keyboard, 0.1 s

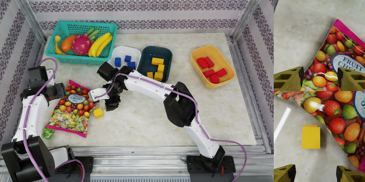R -159 871 432, -48 87 -10, -38 -10 92, 49. L -378 815 464, -13 83 53, 97 0 25, 43. Camera 953, -1 87 49, 100 1 0

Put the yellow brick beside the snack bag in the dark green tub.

R> x1
